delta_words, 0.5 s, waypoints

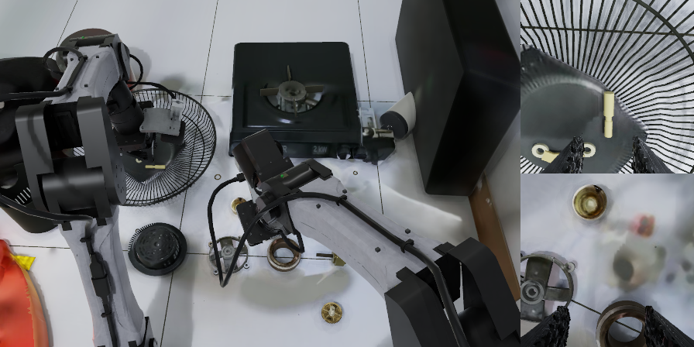R 8 696 364, -14 94 32, 92 0 38, 50. L -219 713 529, 17 99 0, -2 0 -100, 32. Camera 779, 0 83 56, 100 0 0

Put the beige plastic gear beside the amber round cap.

R right 106 up 24 near 138 tipaway 0 open 5 L tipaway 0 close 1
